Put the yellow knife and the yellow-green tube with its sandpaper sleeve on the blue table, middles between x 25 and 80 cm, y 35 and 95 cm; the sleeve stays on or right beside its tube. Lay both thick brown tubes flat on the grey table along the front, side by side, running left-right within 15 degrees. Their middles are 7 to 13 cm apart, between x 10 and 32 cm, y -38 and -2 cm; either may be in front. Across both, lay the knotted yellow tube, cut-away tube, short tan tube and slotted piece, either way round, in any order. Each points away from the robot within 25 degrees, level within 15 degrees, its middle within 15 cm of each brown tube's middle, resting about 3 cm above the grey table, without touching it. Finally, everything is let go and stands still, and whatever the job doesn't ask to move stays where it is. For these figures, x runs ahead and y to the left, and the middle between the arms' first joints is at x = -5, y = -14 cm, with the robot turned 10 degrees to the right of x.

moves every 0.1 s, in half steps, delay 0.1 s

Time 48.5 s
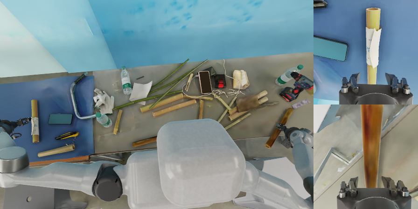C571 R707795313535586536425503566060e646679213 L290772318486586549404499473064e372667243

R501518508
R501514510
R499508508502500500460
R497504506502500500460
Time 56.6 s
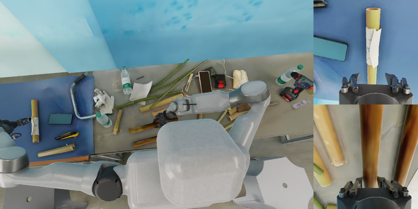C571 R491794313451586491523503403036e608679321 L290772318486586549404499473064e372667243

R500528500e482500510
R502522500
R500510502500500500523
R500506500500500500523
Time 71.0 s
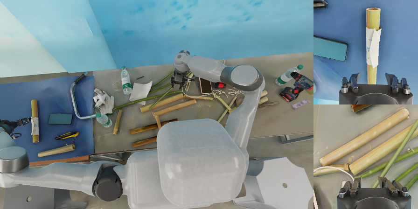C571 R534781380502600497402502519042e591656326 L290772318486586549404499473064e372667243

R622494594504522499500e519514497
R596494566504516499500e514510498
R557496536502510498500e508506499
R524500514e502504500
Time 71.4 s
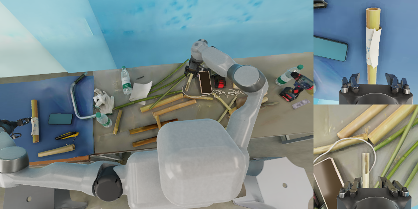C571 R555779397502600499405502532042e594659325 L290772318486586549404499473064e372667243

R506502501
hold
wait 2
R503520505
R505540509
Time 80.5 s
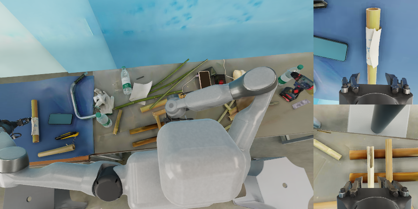C571 R521773314504600500403504478039e599646319 L290772318486586549404499473064e372667243

R665470620502558486500e598458425
R697460617497572490500e617462400
R712454597494580497500e624478382
R701458565491580507500e621498372
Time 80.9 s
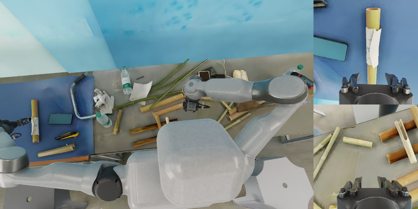C571 R561766335512599492404514525039e619641302 L290772318486586549404499473064e372667243

R675468531490574517500e611520372
R640484508488566525500e596538380
R600498494490554527500e575550402
R566506491493540523500e553548425
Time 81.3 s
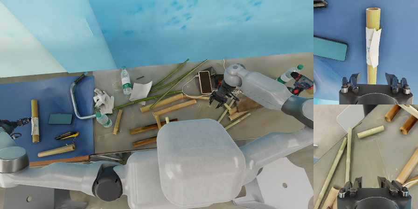C571 R588762337495598481421507560039e636643282 L290772318486586549404499473064e372667243

R533504493496524516500e531532456
R514502500499510508500e513514480
R504500503
hold
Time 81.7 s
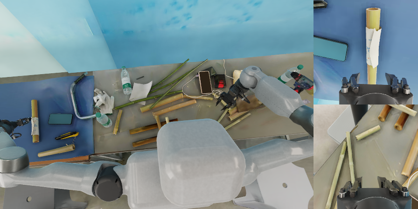C571 R594763336483597480430503571039e642649274 L290772318486586549404499473064e372667243

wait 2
L511500492498508500500
L523500483494518499500
L532502474490524497500
L535504471488528498500
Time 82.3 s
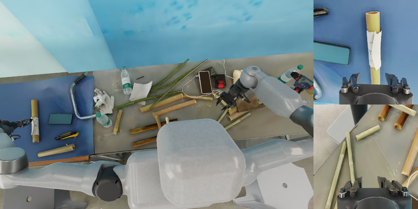C571 R594763336483597480430502571039e642649273 L293772315491588547402499482064e372666242

L535500469488530500500
L541502467486534500500
L543502468486534500500
L543502468486534500500
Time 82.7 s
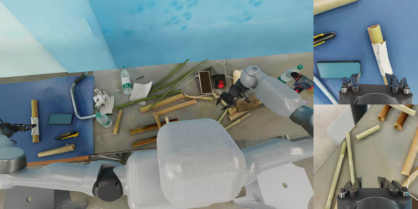C571 R594763336483597480430502571039e642649273 L301773309501592539400499506064e372663242

L543504466486534502500
L543504466486534502500
L547504466486534502500
L546504464485534504500
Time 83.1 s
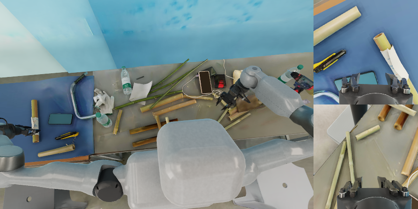C571 R594763336483597480430502571039e642649273 L311773301508596527406499534064e374656244

L546504464487534504500
L546504464487534506500
L548504462487534506500
L549504465487534506500
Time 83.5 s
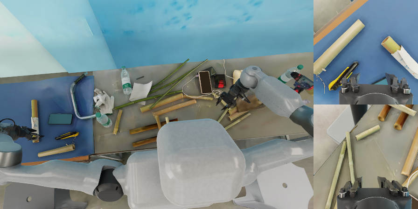C571 R594763336483597480430502571039e642649273 L318774295509598517416498554064e376649246

L548506462487534508500
L550506463489534508500
L552506463489534507500
L552506461489534507500
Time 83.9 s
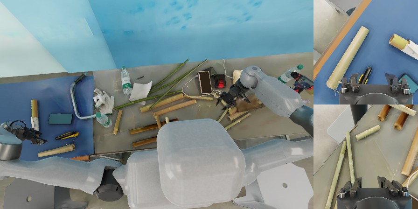C571 R594763336483597480430502571039e642649273 L327774288505600507433498574064e381639250

L550504463491534509500
L550504463490534511500
L549506465493532509500
L545506468493526507500e520472503
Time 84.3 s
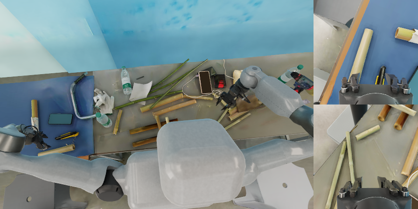C571 R594763336483597480430502571039e642649273 L335774281497600500454498589064e386630255

L534504475495518505500e513480496
L527502484497516504500
L521502483497514504500
L520502485497512504500
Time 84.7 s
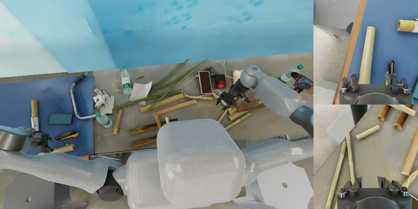C571 R594763336483597480430502571039e642649273 L341775277492600498467499594064e390626255

L518502488497510504500
L511502493
L509502493500504500500
L507500493500506502500
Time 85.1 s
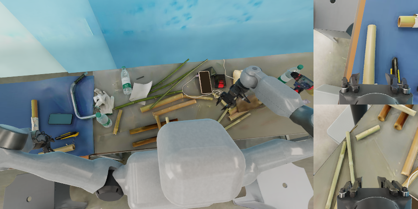C571 R594763336483597480430502571039e642649273 L343775275490599498473500596064e391624256

L509500491500506502500
L511500492500506502500
L509500491500506502500
L505500497
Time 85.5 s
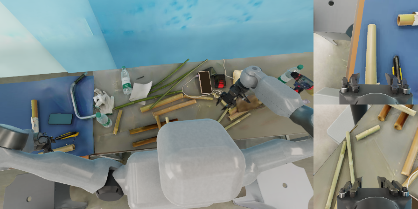C571 R594763336483597480430502571039e642649273 L345775274488599498478499598064e392623256

Le505500511
Le505500511
hold
hold
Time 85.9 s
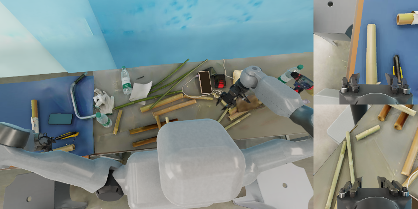C571 R594763336483597480430502571039e642649273 L345775274488599498478499598064e392623257

hold
L500518498
L499534496
L496548497
L492550499
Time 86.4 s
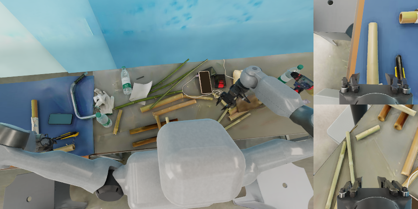C571 R594763336483597480430502571039e642649273 L345781273488599498478499598064e390627258

L494548501e483538522
L494542501498500502500e488534527
L494536499
L496532499
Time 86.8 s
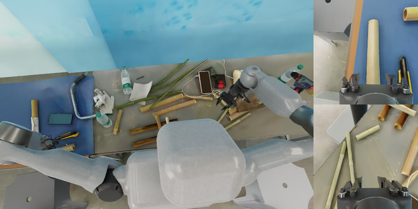C571 R594763336483597480430502571039e642649273 L344789272487599497478500598064e386633260

L496528501
L495528503
L496522501e497520518
L496516501e501514522
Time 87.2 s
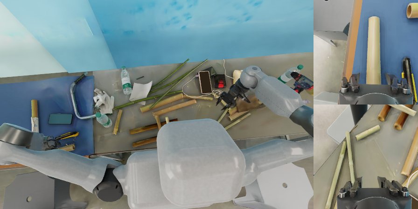C571 R594763336483597480430502571039e642649273 L343796272487599497478500597064e384638261

L496506501500500500460
L499502504502500500460
L499500504502500500460
L500500500500500500466
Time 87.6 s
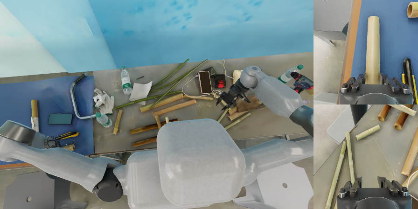C571 R594763336483597480430502571039e642649273 L343796273487599498478499597035e384640263

L500500500500500500467
L502500500500500500467
hold
L500488500
L500474500
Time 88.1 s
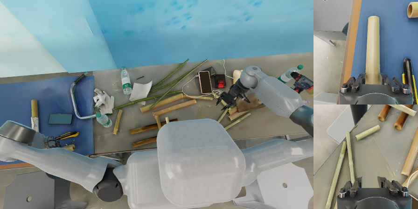C571 R594763336483597480430502571039e642649273 L343796272487599497478500597035e385638263

L498458502
L500452500
L500440500e535454513
L500430498e539448512
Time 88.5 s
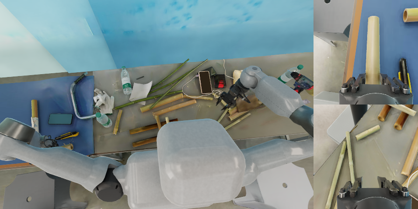C571 R594763336483597480430502571039e642649273 L343786272488599497478500597035e389631264

L498426500
L500430498
L500460498
L500488500
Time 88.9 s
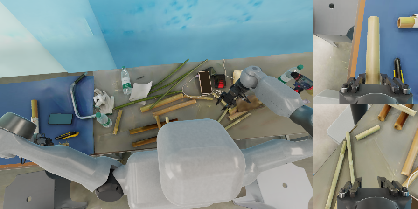C571 R594763336483597480430502571039e642649273 L342773273487599498478499598035e395623264

hold
hold
hold
L524500501500494500490
L548500503500488500490
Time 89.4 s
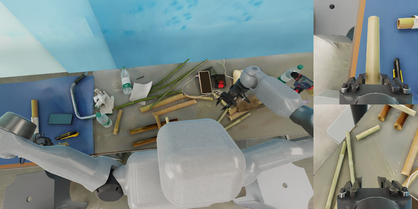C571 R594763336483597480430502571039e642649273 L343773272487599497477499597035e397622264

L570500506500486498490
L576500507498486498490
L550500505498492498490
L550500505500492498490
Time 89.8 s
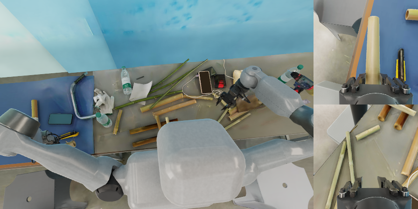C571 R594763336483597480430502571039e642649273 L355773273488599496467500594035e401618266

L560500505500486500490
L564500507500488500490
L564500505500488500490
L570500506500484498490
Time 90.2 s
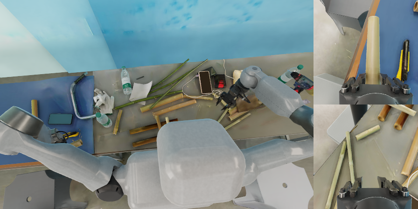C571 R594763336483597480430502571039e642649273 L366773274488599494458500591035e404615266

L574500507500484498490
L574500507500486500490
L576500509500486500490
L578500507500486498490
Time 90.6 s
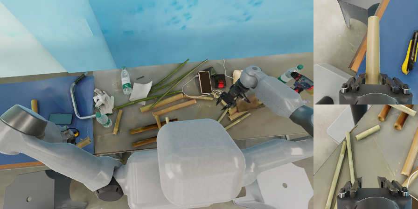C571 R594763336483597480430502571039e642649273 L380773275488599493447500585035e407612266

L550498505500492498490
L550498505500492498490
L559498508500486500490
L576500509500484500490
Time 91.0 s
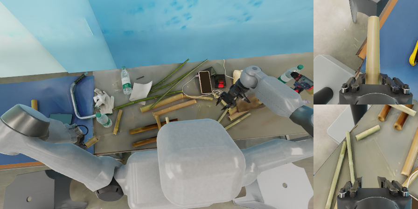C571 R594763336483597480430502571039e642649273 L393773276490599491438500578035e409611266

L548500505502492500490
L550500505500492498490
L562498507500486500490
L576500509500486500490
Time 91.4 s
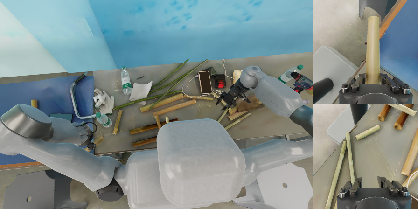C571 R594763336483597480430502571039e642649273 L403773277490599491431500573035e410610266

L550500503500492500490e492504497
L548500507500492498490e488508496
L561500511500482500490
L575500515500482500490
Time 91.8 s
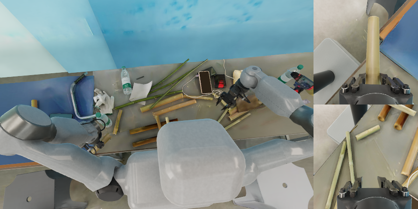C571 R594763336483597480430502571039e642649273 L416773279491599490422499563035e408612267

L549500507500492498490
L547500513500488498490
L560500519500476500490
L566500521502480500490
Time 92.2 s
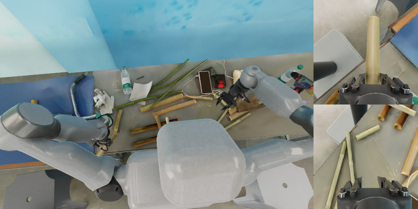C571 R594763336483597480430502571039e642649273 L428773282493599489414500552035e408614271

L563500523500478500490
L565500527500474498490
L548500529502480500490
L549500527502480500490
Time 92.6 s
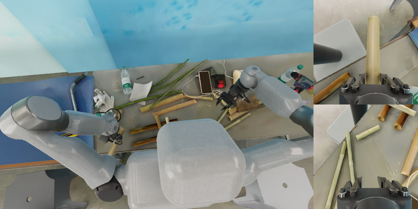C571 R594763336483597480430502571039e642649273 L439772285495599488407500537035e411616277

L558500531500474500490
L547500527500480500490
L546500531502480500490
L558500531502472500490
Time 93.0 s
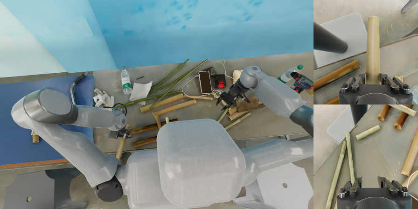C571 R594763336483597480430502571039e642649273 L449772290498599487402500520034e416617284

L545500527502482500490
L543504524500484500490
L552506530500474502490
L558514533502474500490
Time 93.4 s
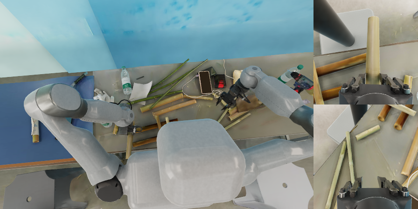C571 R594763336483597480430502571039e642649273 L459773295500599486400500502034e422619290

L554524530502476500490e504542541
L539538522500482500490e492558545
L534548517500488498490
L519548509500492500490
